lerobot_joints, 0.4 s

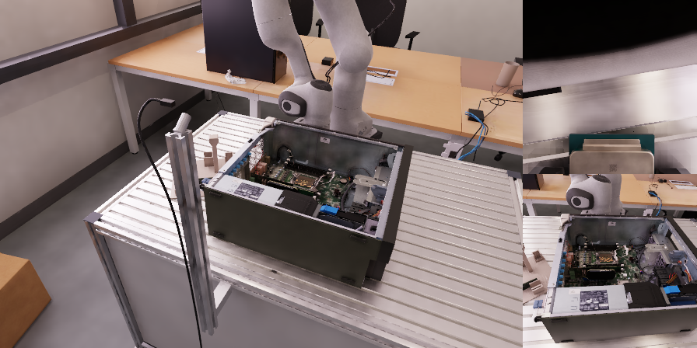R joints -49 31 28 -166 -134 160 138, 175 27 10, 0 0 -100, 31 -95 0, 50. Camera 958 737 702, -49 -64 -59, -79 61 0
{"j1.pos": -49.3, "j2.pos": 30.9, "j3.pos": 28.1, "j4.pos": -165.9, "j5.pos": -133.6, "j6.pos": 160.4, "j7.pos": 137.7, "grip.pos": 64}

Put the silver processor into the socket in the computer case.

{"j1.pos": -49.4, "j2.pos": 29.9, "j3.pos": 28.2, "j4.pos": -166.3, "j5.pos": -133.4, "j6.pos": 161.1, "j7.pos": 137.5, "grip.pos": 56}
